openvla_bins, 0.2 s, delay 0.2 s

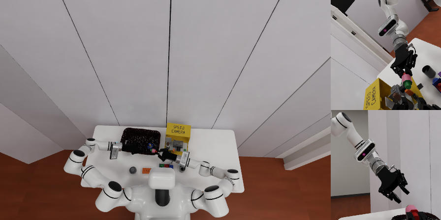R -56 283 1231, -95 -27 16, 32 -81 50, 12. L -156 258 1229, 93 14 34, -23 94 25, 23. Camera 1435, 1 -52 -85

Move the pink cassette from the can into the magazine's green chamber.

128 128 128 128 128 128 0 146 133 130 128 128 127 92
